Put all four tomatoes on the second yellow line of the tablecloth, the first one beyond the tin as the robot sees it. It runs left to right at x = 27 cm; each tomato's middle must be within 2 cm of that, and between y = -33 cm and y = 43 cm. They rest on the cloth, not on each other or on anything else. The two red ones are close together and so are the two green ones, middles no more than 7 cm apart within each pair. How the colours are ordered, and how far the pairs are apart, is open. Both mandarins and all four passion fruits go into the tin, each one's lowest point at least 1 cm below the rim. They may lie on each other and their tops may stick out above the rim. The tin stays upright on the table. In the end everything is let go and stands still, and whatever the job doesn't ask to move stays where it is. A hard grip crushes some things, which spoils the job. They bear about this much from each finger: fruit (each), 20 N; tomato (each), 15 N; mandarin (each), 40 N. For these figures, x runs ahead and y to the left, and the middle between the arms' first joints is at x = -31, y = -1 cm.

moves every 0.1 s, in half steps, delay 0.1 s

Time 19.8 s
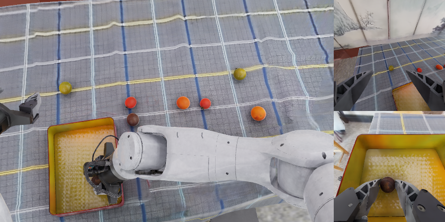C566 R453721296444582492487500599036e561640287 L418666336511559580599502486079e446660221

R498490498500500500516
R500482498500500500516
R501450510500504502511
R505424525502506502500
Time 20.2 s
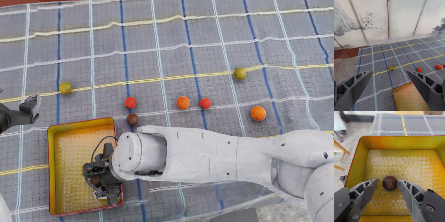C566 R453719296444582492487501599050e562640287 L418666336511559580599502486079e446660221

R518420558502526502500
R531428586502544502500
R543460603500560502500
R545482607500568502500
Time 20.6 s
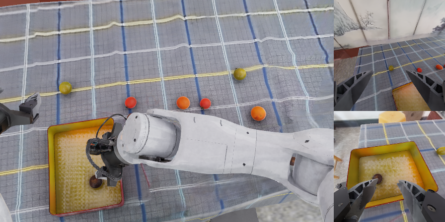C566 R458706309444582506510499599051e568640285 L418666336511559580599502486079e446660221

R549498604498572502500
R544498599498570504500
R545508601498568504500e472530465
R549514608498566502500e462518482
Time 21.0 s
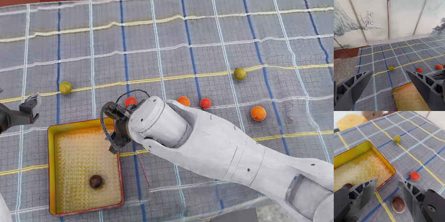C566 R468705331453582533557499582051e568648275 L418666336511559580599502486079e446660221

R546524597500548500500
R532534578498530502500
R523536547498514500500
R511524525
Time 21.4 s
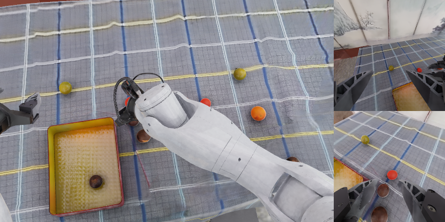C566 R476711348464582545578500562051e562650274 L418666336511559580599502486079e446660221

R503512508e504490517
R502504504e504490515
R503496508
R501498506
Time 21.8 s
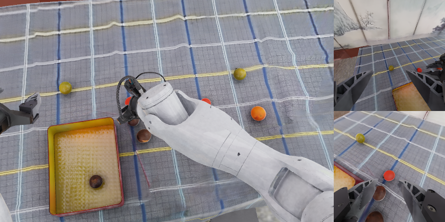C566 R477713350465582545579500561051e562649276 L418666336511559580599502486079e446660221

hold
hold
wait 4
R498504504500500500495
R495510508500500500495
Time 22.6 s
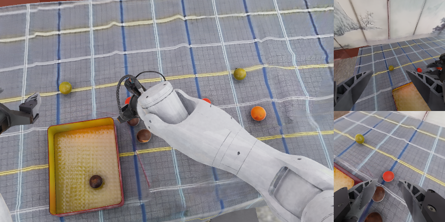C566 R477713351465582545579500561050e562648277 L418666336511559580599502486079e446660221

R486526515500500500495
R480540522500500500495
R484538520500500498495
R488530519500500498495
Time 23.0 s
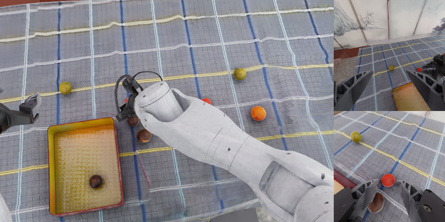C566 R474719354465582545579500561044e558647279 L418666336511559580599502486079e446660221

R491518511500500500495
R493512507500500500495
R496504504500500500495
R498500500500500500495
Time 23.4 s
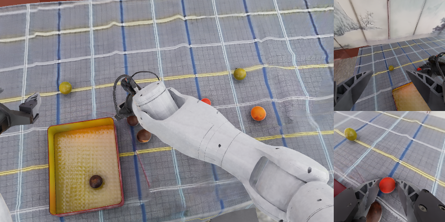C566 R473723356465582545579500561037e554646280 L418666336511559580599502486079e446660221

R498498500500500500495
R498500500500500500495
R498500500500500500495
R498498500500500500495
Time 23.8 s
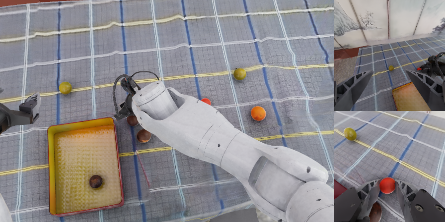C566 R473723356465582545579500561032e554646280 L418666336511559580599502486079e446660221

R498498500500500500495
R498498500500500500495
R498498500500500500495
R500500500500500500507
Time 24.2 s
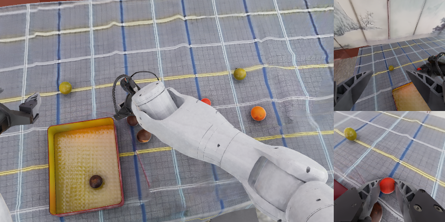C566 R473723356465582545579500561030e553646280 L418666336511559580599502486079e446660221

hold
R502490502
R504482502
R534470520
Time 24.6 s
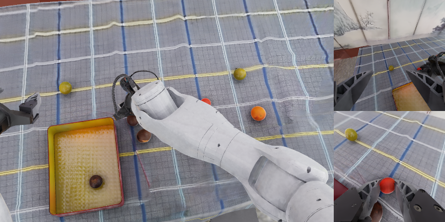C566 R473721356465582545579500561030e555646281 L418666336511559580599502486079e446660221

R563462535
R598468557
R612478564
R627494570
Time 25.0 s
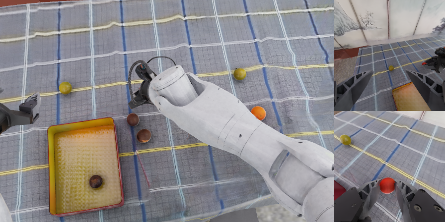C566 R485716363464582544579501561030e564643283 L418666336511559580599502486079e446660221

R625498572
R618514563
R604522558
R573530536
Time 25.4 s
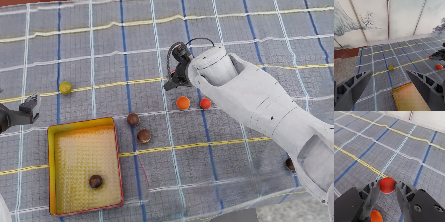C566 R507716376464582545579501561030e574638287 L418666336511559580599502486079e446660221

R550534523
R521528508
R510520503
R502510500
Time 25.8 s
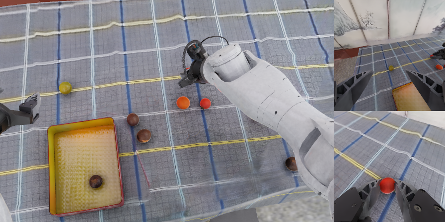C566 R516721380465582545579500561030e573636289 L418666336511559580599502486079e446660221

R502506500
hold
hold
hold
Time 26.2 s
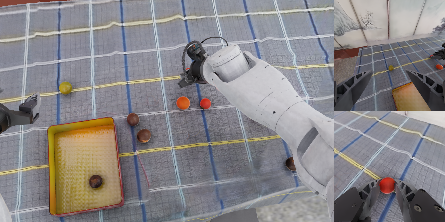C566 R516722380465582545579500561030e573636289 L418666336511559580599502486079e446660221

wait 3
R500492500500500500526
R500482500500500500526
R502454500502500500516
R504430500
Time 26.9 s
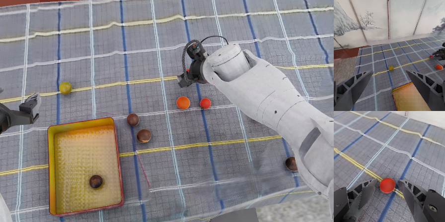C566 R516720380465582545579500561054e574635289 L418666336511559580599502486079e446660221

R514434500500502502500
R522448498
R559474492500506500500
R588492487502508500500
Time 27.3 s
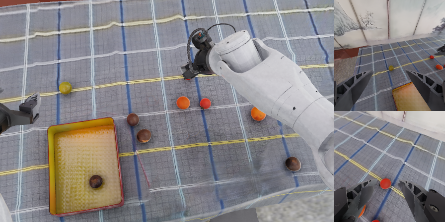C566 R519708380465582546580500560055e583633287 L418666336511559580599502486079e446660221

R619506481500512498500
R625504477498512500500
R623502479498512500500
R617502482500510500500
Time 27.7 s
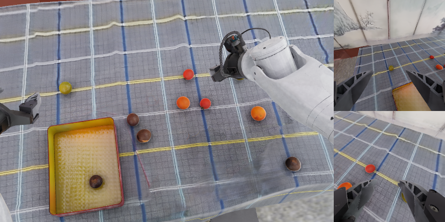C566 R541708377469582548584500554055e596631280 L418666336511559580599502486079e446660221

R586508485500506500500
R564516487
R531524491
R519532496
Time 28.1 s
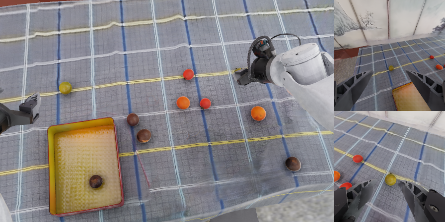C566 R557709375470582550586500551055e603628275 L418666336511559580599502486079e446660221

R505522494
R500510496
R500504498
R500504498
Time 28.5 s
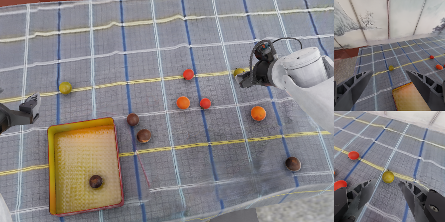C566 R558712375471582549586500551055e602629275 L418666336511559580599502486079e446660221

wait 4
R498506502500502500495
R495512506500502500495
R490528517500500500495
R485540527500500500495
R485536527500500500495
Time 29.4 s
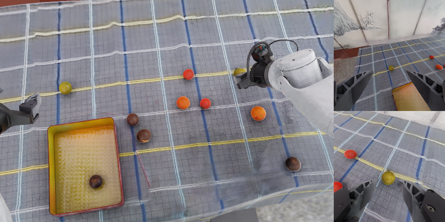C566 R557717376471582549586500550049e599631277 L418666336511559580599502486079e446660221

R488526521500500500495
R494516515500502500495
R495508512500500500495
R497502508502500500495
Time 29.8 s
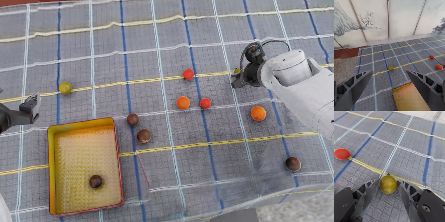C566 R555722379471582549586500550042e593633281 L418666336511559580599502486079e446660221

R499498506502500500495
R500498502500500500495
R500498502500500500495
R500498502500500500495
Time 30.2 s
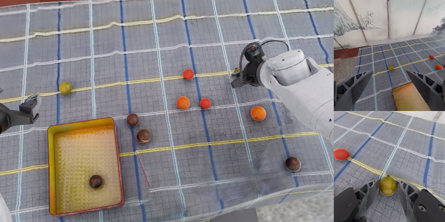C566 R554723380471582549586500550036e592633281 L418666336511559580599502486079e446660221

R500498502500500500495
R500498502500500500495
R500498502500500500495
R500500500500500500495
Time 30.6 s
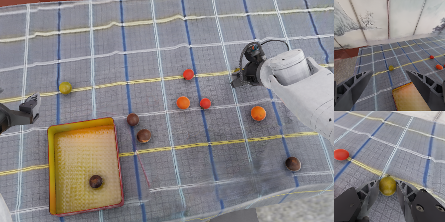C566 R554722380471582549586500550033e592633281 L418666336511559580599502486079e446660221

R500500500500500500507
hold
R500490500
R498482500
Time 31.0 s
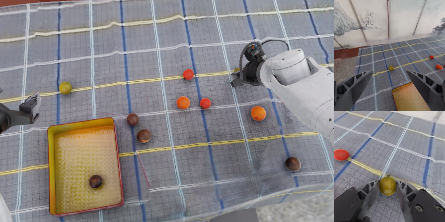C566 R554722380471582549586500550032e592633281 L418666336511559580599502486079e446660221

R476454501
R454432499
R410434498
R382450497
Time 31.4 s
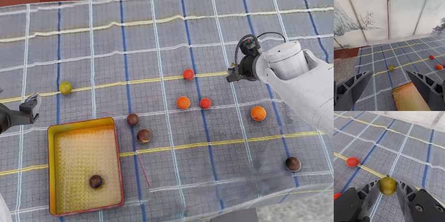C566 R549713380472583549587499550032e593632281 L418666336511559580599502486079e446660221

R356470492
R354482494
R356498494
R358508495
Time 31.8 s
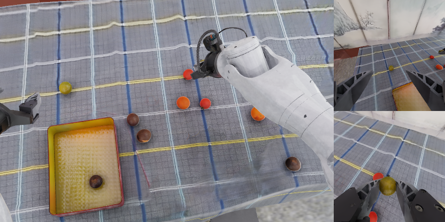C566 R523709379472582550586499550032e583636284 L418666336511559580599502486079e446660221

R382534495
R400552495
R444556496
R470548497
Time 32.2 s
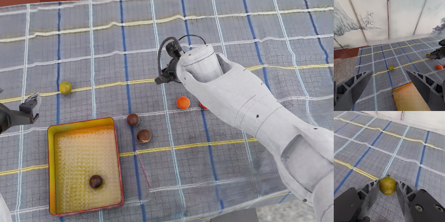C566 R500716378471582550586500551032e566639287 L418666336511559580599502486079e446660221

R496534502
R498520500
R500506502
hold
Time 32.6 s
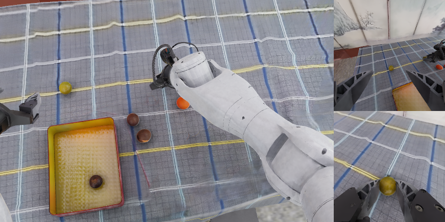C566 R498722378471582549586500550032e560640287 L418666336511559580599502486079e446660221

hold
hold
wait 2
R500492500500500500518
R500482500500500500518
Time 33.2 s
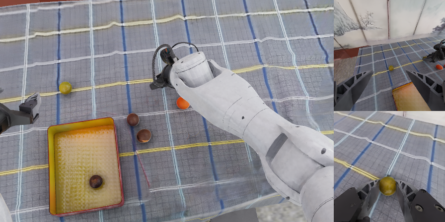C566 R498722378471582549586500551035e560640287 L418666336511559580599502486079e446660221

R502458498500500500512
R506438497
R520452484
R535474470
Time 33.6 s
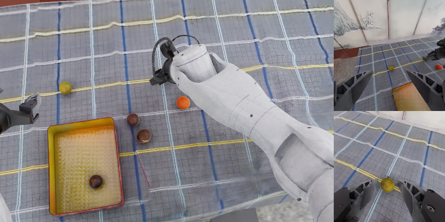C566 R499713377471582549586499551050e566640286 L418666336511559580599502486079e446660221

R569498441
R587502423
R600508410
R600506408
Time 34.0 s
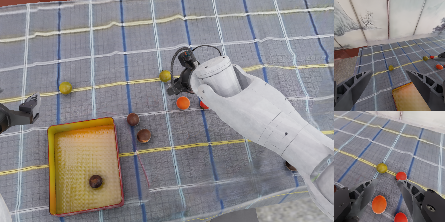C566 R512711366471582550586500551050e582642278 L418666336511559580599502486079e446660221

R589504421e599476440
R578504432e584468451
R549508453
R530514469
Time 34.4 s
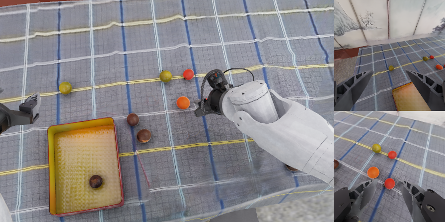C566 R529711353471582550586500550050e599639267 L418666336511559580599502486079e446660221

R511508487
R507504495
hold
hold
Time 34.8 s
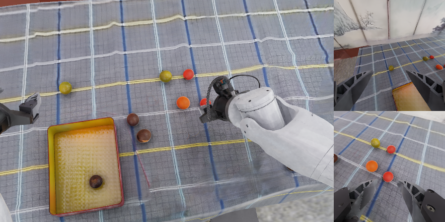C566 R531713350471582549586500551050e602638265 L418666336511559580599502486079e446660221

R498506502500500500495
R495510506500500500495
R488528515500502500495
R485542525500502500495
R484540522500500500495
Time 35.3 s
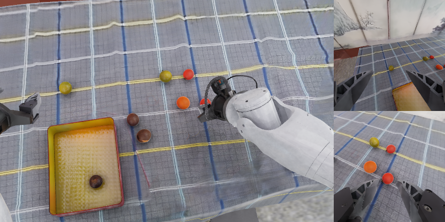C566 R530717352471582550587500550044e600639266 L418666336511559580599502486079e446660221

R490532521500500500495
R493520513500500500495
R497512508500500500495
R498504504500500500495
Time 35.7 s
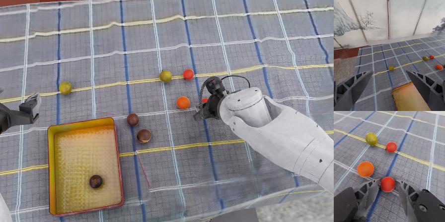C566 R528722355471582550587500550038e595641268 L418666336511559580599502486079e446660221

R500502502500500500495
R498502502500500500495
R500502502500500500495
R500500500500500500495
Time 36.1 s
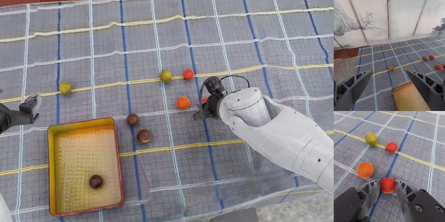C566 R528723356471582550586500550031e595641268 L418666336511559580599502486079e446660221

R500500500500500500495
R500500500500500500495
R500500500500500500495
hold
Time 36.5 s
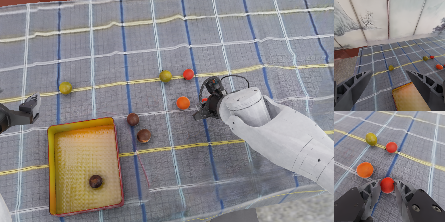C566 R527723356471582550586500550027e594641269 L418666336511559580599502486079e446660221

hold
R500500500500500500507
R500492502
R500482504
R501464530500490500500
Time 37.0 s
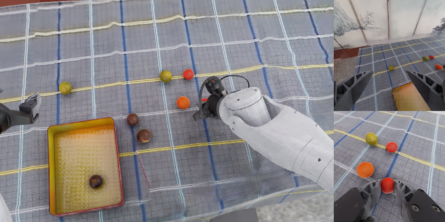C566 R527722355471582550586500550027e595641270 L418666336511559580599502486079e446660221

R500450558500480500500
R507462587502468498500
R508480595502458498500
R512500594502462496500
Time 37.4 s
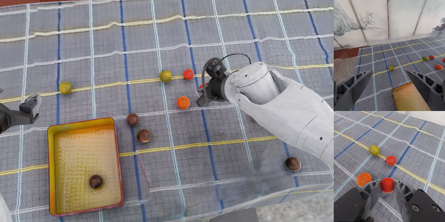C566 R526716366461582542575502566027e592635278 L418666336511559580599502486079e446660221

R510510592502468496500
R505524563500482498500
R506530541500494498500
R502528514
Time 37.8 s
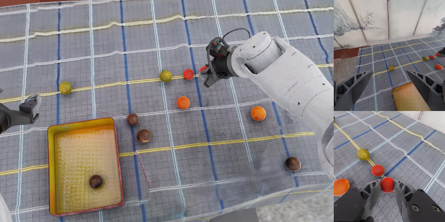C566 R527719380454582535561500579027e580629291 L418666336511559580599502486079e446660221

R502518504
R502508502
hold
hold
